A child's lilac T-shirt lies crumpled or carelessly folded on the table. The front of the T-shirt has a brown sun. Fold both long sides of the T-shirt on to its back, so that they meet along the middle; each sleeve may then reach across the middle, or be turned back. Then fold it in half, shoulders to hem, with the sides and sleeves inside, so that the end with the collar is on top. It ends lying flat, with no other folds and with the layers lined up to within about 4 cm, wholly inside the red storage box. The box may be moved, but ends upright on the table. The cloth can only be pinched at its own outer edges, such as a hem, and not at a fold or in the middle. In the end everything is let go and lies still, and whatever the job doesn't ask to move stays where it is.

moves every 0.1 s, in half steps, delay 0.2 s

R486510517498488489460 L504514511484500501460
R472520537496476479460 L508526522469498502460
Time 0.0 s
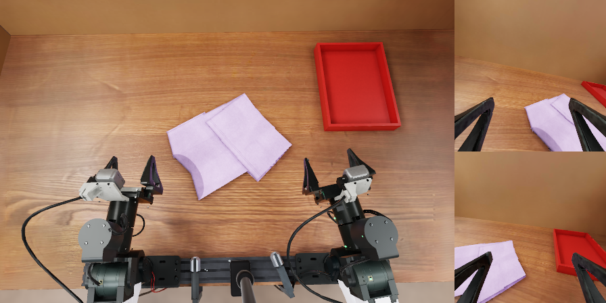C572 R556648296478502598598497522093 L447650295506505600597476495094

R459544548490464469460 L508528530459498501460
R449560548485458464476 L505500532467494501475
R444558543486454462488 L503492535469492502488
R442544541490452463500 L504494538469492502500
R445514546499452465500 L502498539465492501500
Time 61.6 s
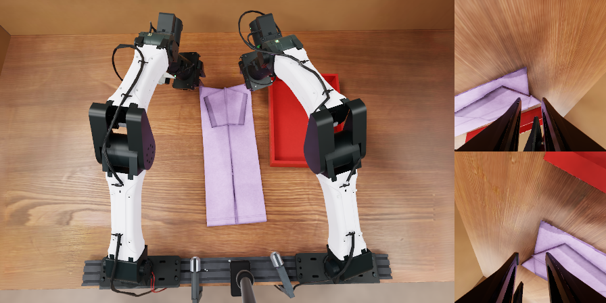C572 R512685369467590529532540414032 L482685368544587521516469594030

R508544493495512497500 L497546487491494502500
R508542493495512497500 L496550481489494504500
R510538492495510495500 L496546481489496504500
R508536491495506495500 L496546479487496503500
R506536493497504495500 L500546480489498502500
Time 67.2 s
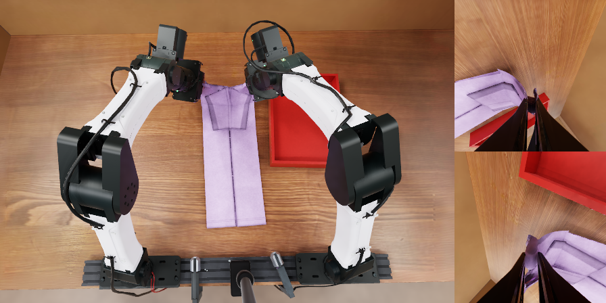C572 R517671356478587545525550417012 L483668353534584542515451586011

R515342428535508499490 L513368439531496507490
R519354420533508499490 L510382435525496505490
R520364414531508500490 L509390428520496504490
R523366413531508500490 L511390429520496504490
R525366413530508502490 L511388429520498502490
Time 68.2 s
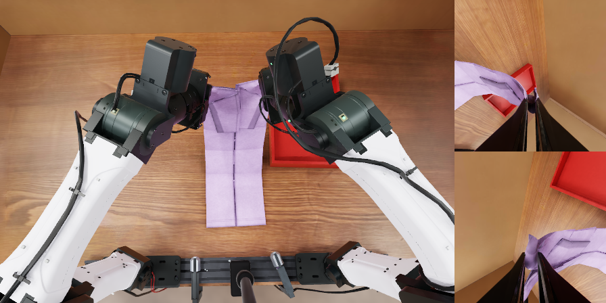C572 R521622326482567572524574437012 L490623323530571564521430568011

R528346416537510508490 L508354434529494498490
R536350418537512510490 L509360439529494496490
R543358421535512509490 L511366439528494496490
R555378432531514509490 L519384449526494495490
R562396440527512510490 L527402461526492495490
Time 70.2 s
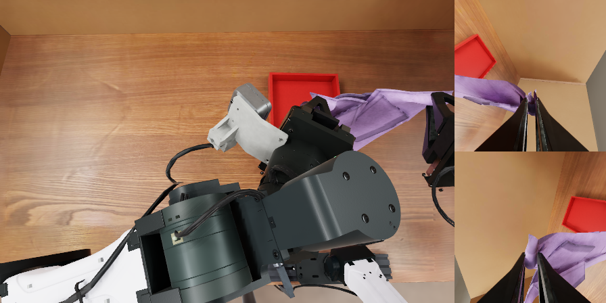C572 R567579292499542591511590459012 L531579291540532586523406524011

R494478470511480498490 L529482498512502503490
R487476473513480497490 L531486498509502504490
R483476476513478497490 L525486499507502504490
R482478478511480496490 L525486497507502504490
R484478480511482494490 L525484497508502502490
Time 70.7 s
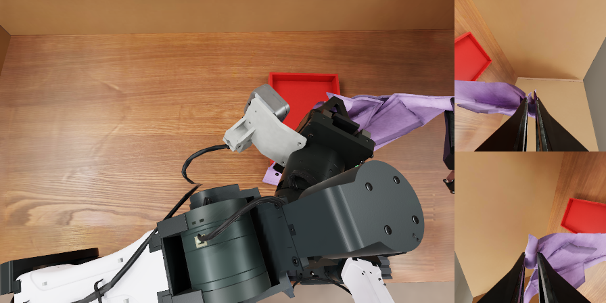C572 R572578290498542591510590459012 L535578291541528587523405520011

R483478484511482494490 L525480497508502500490
R481480486511484494490 L518480500508500500490
R476478487511484494490 L513482499506500499490
R474480486511486494490 L508482500
R478482487509490494490 L508484500
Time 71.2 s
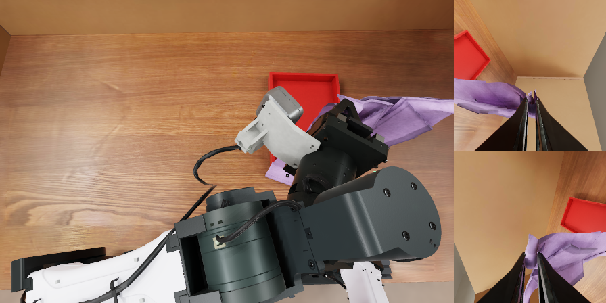C572 R573578289496541591510591459012 L538578290541527587524405518011

R480484488509492494490 L510484500
R483484486509494494490 L510484500
R484486486509494494490 L508488500
R488488491507496495490 L504492499
R493496496 L502496500
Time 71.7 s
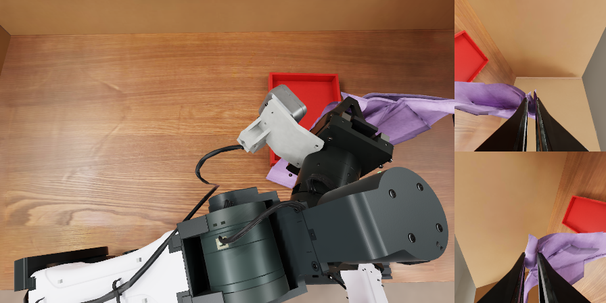C572 R571576288493538592514592463012 L539577290541526587524404517011

hold
hold
hold
hold
R502504502
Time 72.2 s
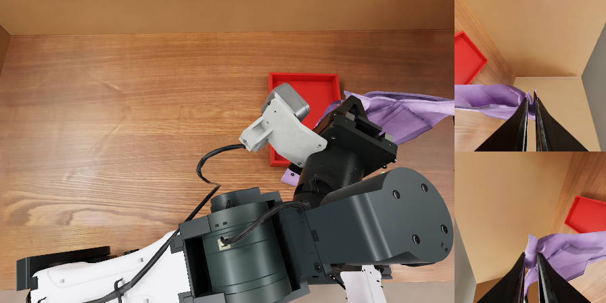C572 R571575287493536593515592465012 L539576290541525588524404516011

R502504502
hold
hold
hold
hold
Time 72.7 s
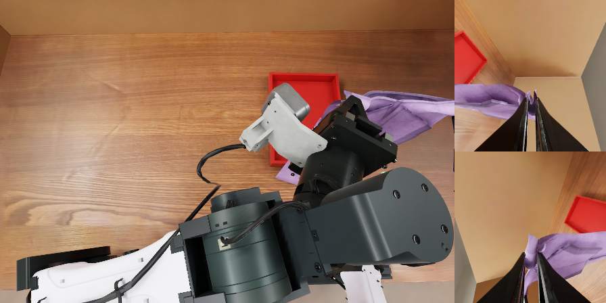C572 R570575287492537593515592465012 L539576290541525588524404516011

hold
hold
hold
hold
hold
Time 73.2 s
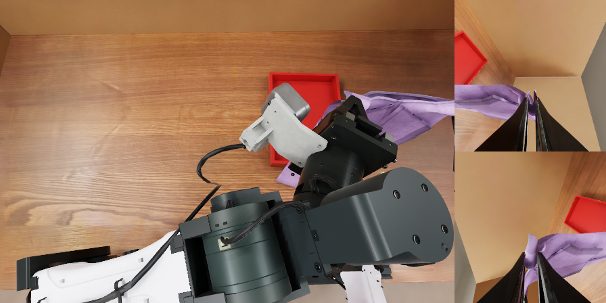C572 R571575287492537593515592465012 L539576290541525588524404516011

hold
hold
hold
hold
hold
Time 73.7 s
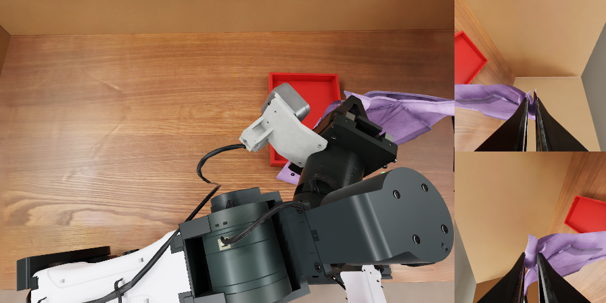C572 R571575287492537593515592465012 L539576290541525588524404516011

hold
hold
hold
hold
hold
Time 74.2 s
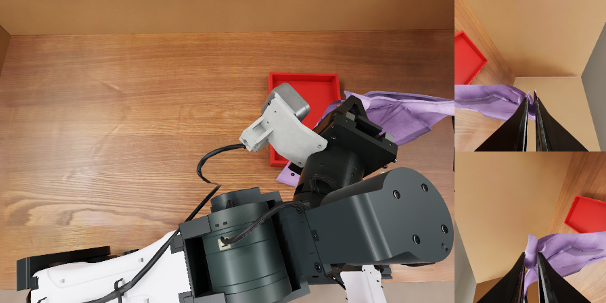C572 R571575287492537593515592465012 L539576290541525588524404516011

hold
hold
hold
hold
hold
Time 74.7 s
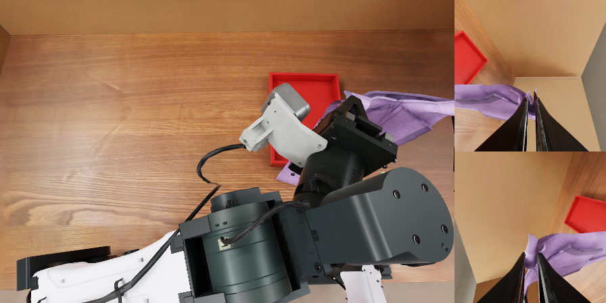C572 R571575287492537593515592465012 L539576290541525588524404516011

hold
hold
hold
hold
hold
hold
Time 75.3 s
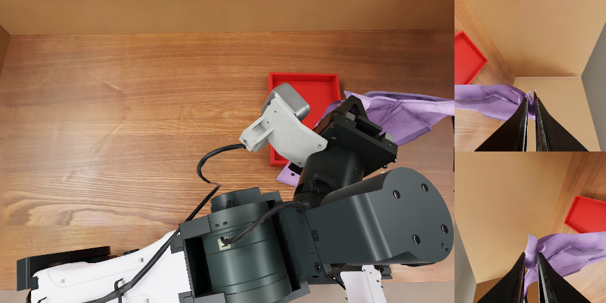C572 R571575287492537593515592465012 L539576290541525588524404516011

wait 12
R513500523496496499490 L513500517500496500490
R526500549494492501490 L525500536500492500490
R528502571496492499490 L526506561502492502490
R518502579500492498490 L516516579503492505490
R503508572503494497490 L504518585503498505490
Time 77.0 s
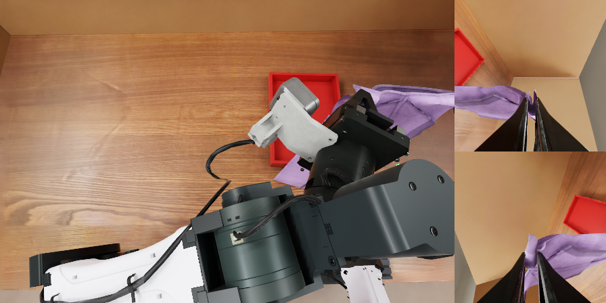C572 R574576293491539591514591462012 L542575293540524588522404516011

R502518568 L501518582505502507490
R506528569 L502532578500504510490
R511534572495508503490 L510554578495506515490
R513540572491508502490 L518568579490506516490
R511540572489508502490 L518568578489508512490
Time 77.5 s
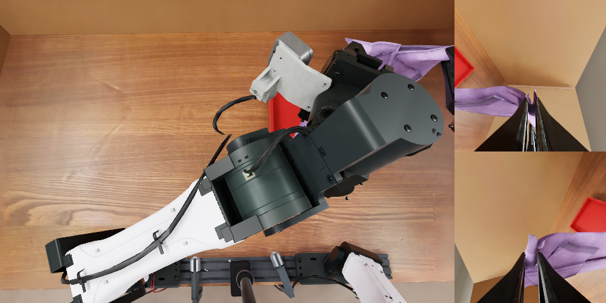C572 R574579311485538591518592465012 L541575311536520591517403515011

R511542572489506502490 L514558577490508508490
R509542572492506500490 L509546573491506506490
R508542569492506500490 L507542573493506505490
R508544569492504500490 L507544571493508505490
R508546567492504500490 L505546571495508503490
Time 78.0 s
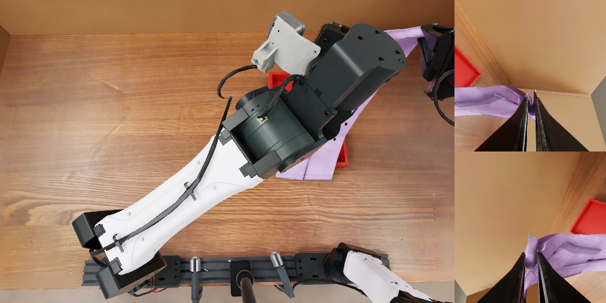C572 R575588329486543589517590459012 L543588329535529589521405523011

R508548567492504500490 L507544571499508504490
R506550567492502500490 L507548571499508504490
R506548567492502500490 L505556571498508508490
R504550566492502500490 L505562573498508508490
R504548568494502501490 L505562573498508508490
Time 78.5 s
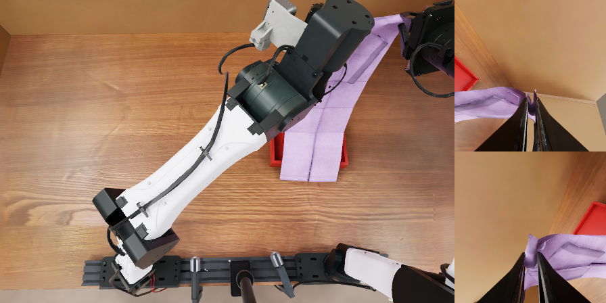C572 R576598344486547587517588455012 L543596344537530588520405524011

R504542568496502499490 L505560571501508506490
R506540567496502499490 L503560570503508507490
R506536567496500499490 L504558568503508505490
R506530567 L502564568505510507490
R504526566500500500490 L502570568505510507490
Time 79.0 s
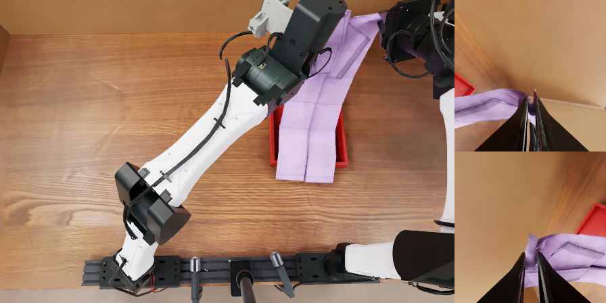C572 R576611357485553584517585449012 L544606357539529587520405523011

R503528564 L502576568504510509490
R502530566498500500490 L500584566502510511490
R503534564 L502588566502508511490
R503542554498502498490 L503590554496506509490
R503550542 L501586541490502508490
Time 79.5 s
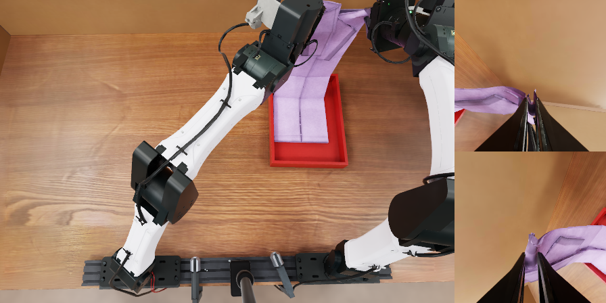C572 R576622370484556581517583446012 L544616371542524587519403518011

R503556513500506498490 L501576513480496506490
R505570487498508500490 L498572489472492504490
R503580458494510501490 L497568467469486502490
R502550441500510500490 L497566454471482500490
R501514429507512497490 L501564437475482501490
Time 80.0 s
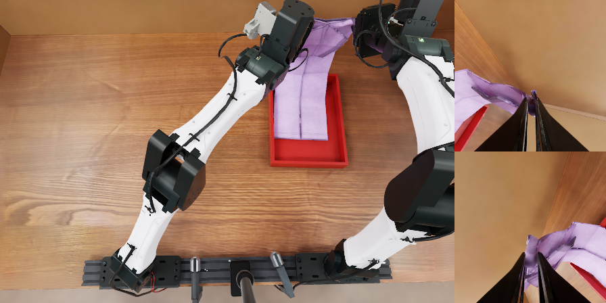C572 R576638375486557581516582445012 L544634376540537584524407530011

R500500424509512498490 L496560421479482502490
R501500420506512499490 L488528414490482498490
R503506421504512501490 L483500415501482496490
R500510422504510501490 L483494415507484495490
R500514422504510501490 L481506416507484497490
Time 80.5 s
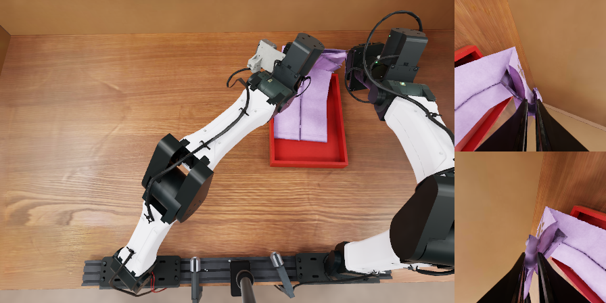C572 R576649359492558581513582444012 L545650361531550581522413545011

R500520424504508501490 L479524418508486500490
R501524427504508501490 L478534422508486500490
R503528429503508503490 L477538424510488500490
R502530431503508503490 L477538424512488501490
R504532431503508503490 L476540423512490503490
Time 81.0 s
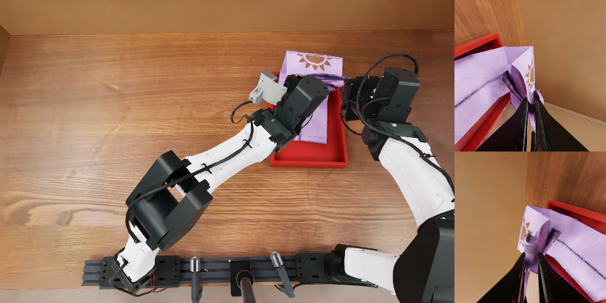C572 R575656343495557582509582444012 L546656346529543586516410540011

R506536432502510502490 L475540425512490503490
R506540434501510504490 L474544429512490503490
R507542438501510504490 L474546431512488501490
R509546440499510506490 L475550433510488500490
R508550442497510505490 L475560435510488502490
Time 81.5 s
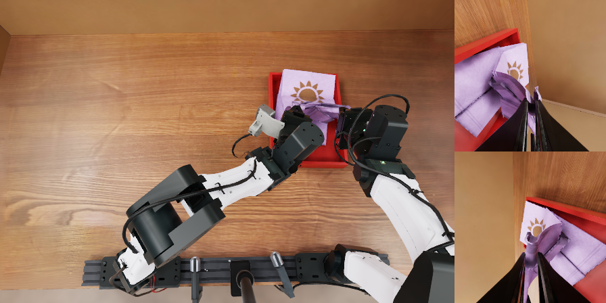C572 R574667329497556583506583444012 L546665331528533590512406531011

R509548449497508505490 L475570444507488504490
R509542457497508505490 L474582449504490509490
R509534465499508506490 L472582457502490511490
R507516479499506504490 L473560472500492510490
R508512483499506504490 L474550476500492510490
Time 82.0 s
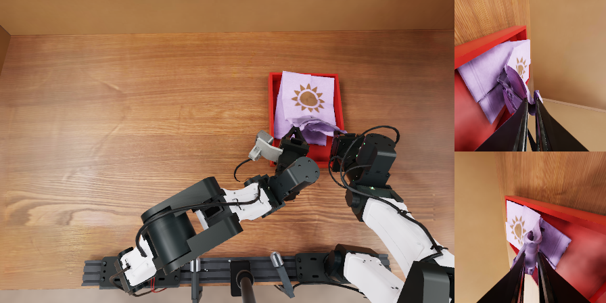C572 R574677319497559581502581441012 L546672322527525593506403524011

R507510485 L476544477500494508490
R508514481 L479548473500494508490
R510512484 L479552473498496510490
R509510488500504502490 L478548477498496510490
R506508489 L478542479498496508490
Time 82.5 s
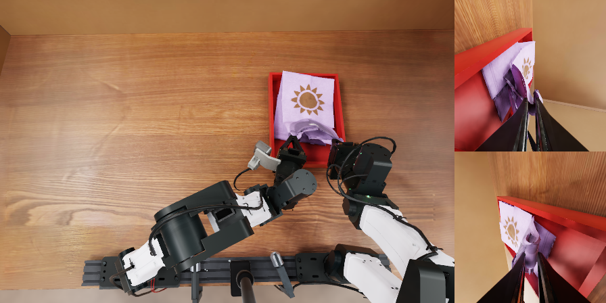C572 R574682315498560580499580440012 L545677318524522594505402522011

R507510487499504504490 L478542479498496508490
R507512487 L478542477498496510490
R506506491 L479540481498496510490
R505504495 L481534486498496510490
R505502497 L480530490498498510490
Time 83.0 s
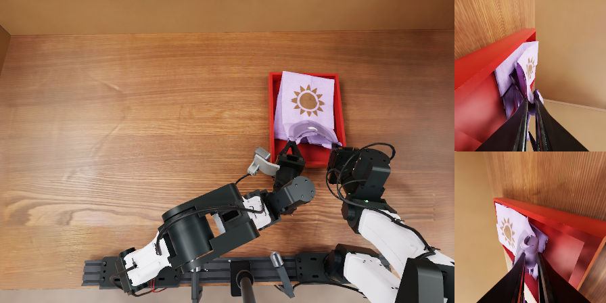C572 R574683313498560580498580440012 L545680316524521595504402521011

R507500497 L480528490498498510490
R505502497 L480528490498498510490
R505502497 L480530490497498512490
R503502497 L486522491498498510490
L491512494499498506490
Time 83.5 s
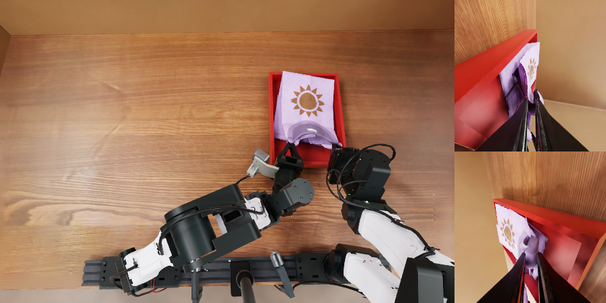C572 R575683313499560580497580440012 L543682315523522595505402521011

L495504497
L496504499
L498502500
hold
hold
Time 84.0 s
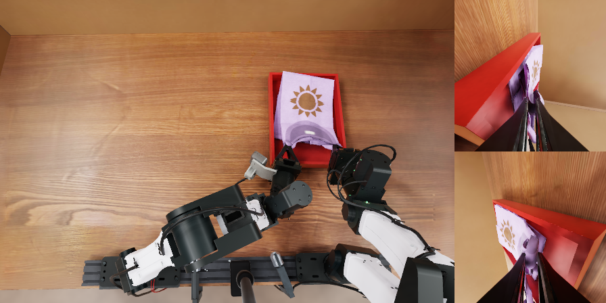C572 R575684312499560580496580440012 L542683314521522595507403521011

hold
hold
hold
hold
hold
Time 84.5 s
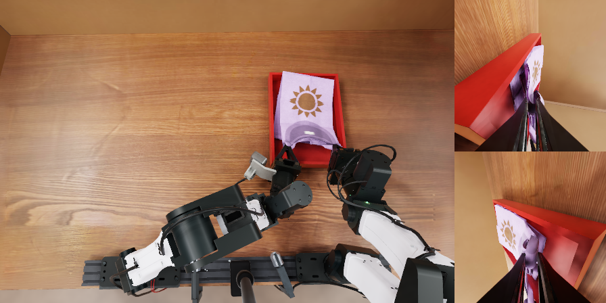C572 R575684312499560580496580440012 L542683314521523595508403522011

hold
hold
hold
hold
hold
hold
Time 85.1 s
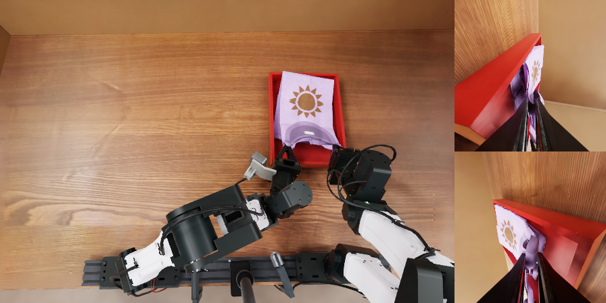C572 R575684312499560580496580440012 L542684314521523595508403522011

hold
hold
hold
hold
R501500494 L500500492
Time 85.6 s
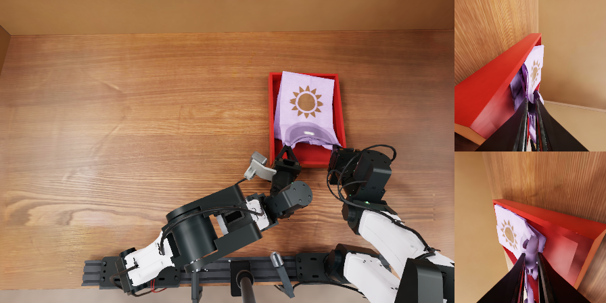C572 R575684312499560580496580440012 L542684314521523595508403522011

R501500486 L500500482
R501500488 L499500484
R498500489 L496500483
R498502489 L495498487
R499502487 L493496484
R499500487 L495494485
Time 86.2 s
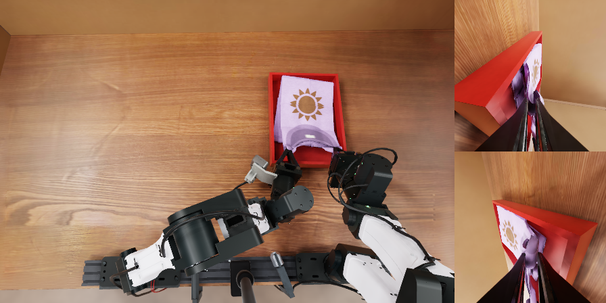C572 R575684310499560580496580440012 L543685311522523595510403521011

R499500487 L496492483
R499500487 L497490483499498494490
R498502491 L497488487499498494490
R497502495 L495488493499498494490
L497486497501498494490
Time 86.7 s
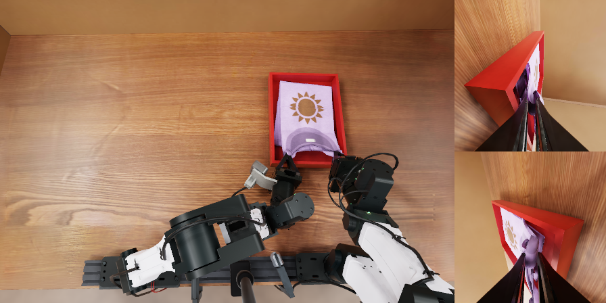C572 R575684307499560580495580440012 L542686308521523595511403522011

L496486499501500494490
L498488500501500494490
L500488500501500494490
L502488500501500494490
L502488500501500494490
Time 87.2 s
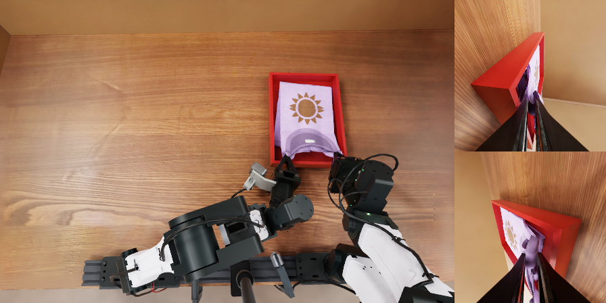C572 R575684307499560580495580440012 L542686307521524595511403522011

L502490500
L502494500
hold
hold
hold
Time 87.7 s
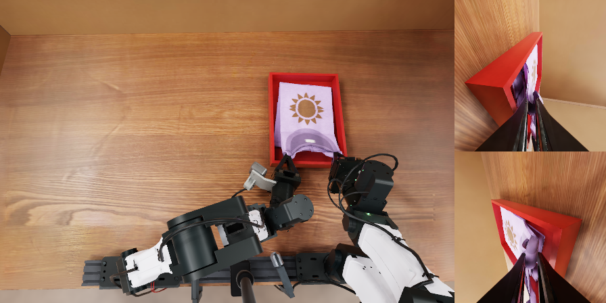C572 R575684307499560580496580440012 L542684307521523595508403521011

R497500505 L499498512
R496500511 L497498524
R496500518 L495498532
R493494523 L494498540
R497488522504502501515 L497498532499502504514
R502482521506504499515 L502500519499502504514
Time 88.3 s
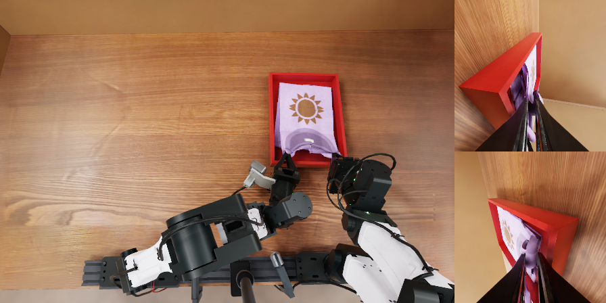C572 R574686307498562579497579438012 L541684310521522595506403521011

R504478521506506499512 L506498511499504504511
R503488515 L506498509
R505488515 L506498509
R505488513 L504498511
R504468499 L499482494
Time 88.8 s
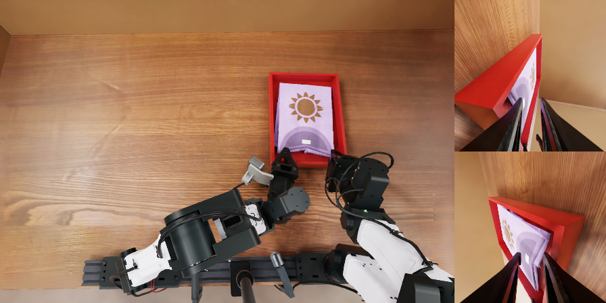C572 R573685308498561579497579439025 L541684311522523595507403522024

R503448484 L497464477
R503414484508500500500 L496432472
R505390495513500499500 L492418472
R502372509513500499500 L490406479
R504368511513500499500 L491404486
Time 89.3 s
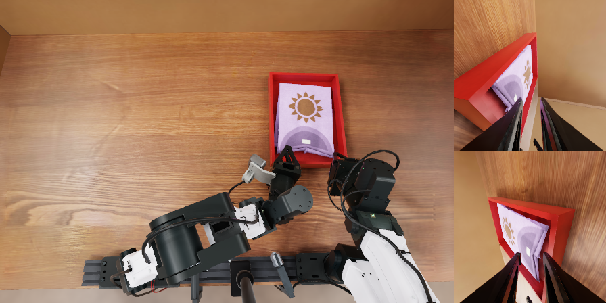C572 R573677304499564577495577436025 L541674309523524594509403522024

R504370511511498498500 L494400491503496497500
R502374509511498498500 L501390494504496493500
R502412509509498498500 L507418495504496491500
R503452507508498500500 L509452498504496491500
R502484502 L507488495
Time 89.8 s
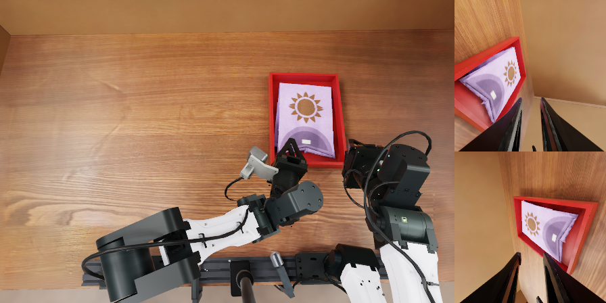C572 R573655305499562579496579438025 L539656308522524594511403523024

R500494500 L505502495
R500492500 L507502495
R500492500 L507500495
R500492500 L507500497
R500492502 L504504499
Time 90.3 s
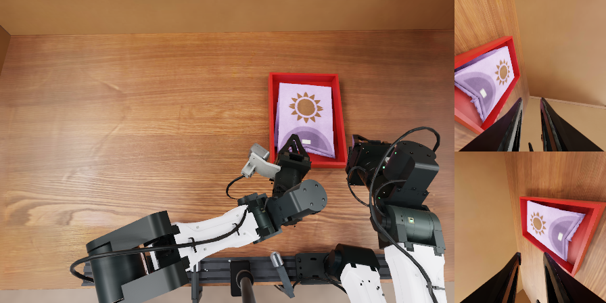C572 R574652305499561580495579440025 L539652308522523595508403521024

R500494502 L502508500
L502512500
L502510500
L502508500
hold
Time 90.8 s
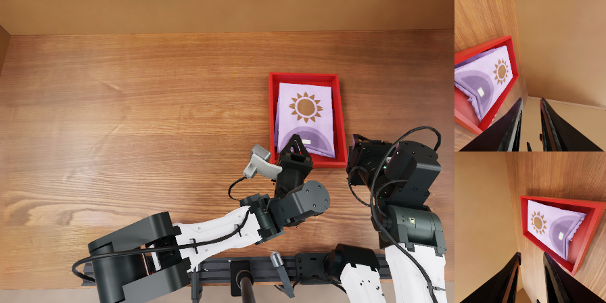C572 R574651305498560580496580440025 L540652308521522595507403521024

hold
hold
hold
hold
hold
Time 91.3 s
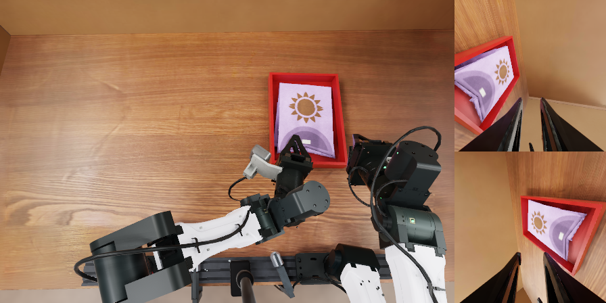C572 R574651305498560580496580440025 L540652308521522595508403521024

hold
hold
hold
hold
hold
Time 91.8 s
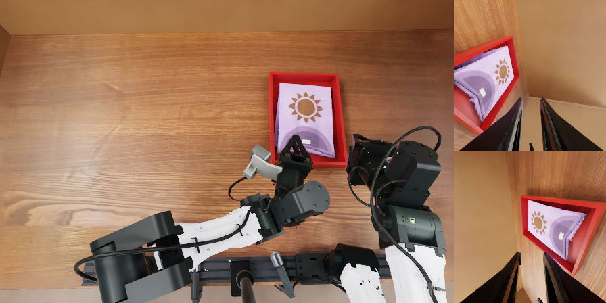C572 R574651306498560580496580440025 L540652308521523595508403521024

hold
hold
hold
hold
hold
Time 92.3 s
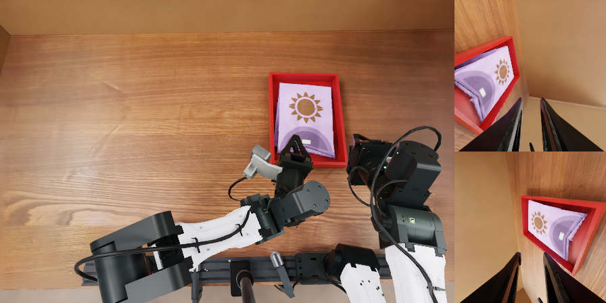C572 R574651306498560580496580440026 L540652308521523595508403521024

done
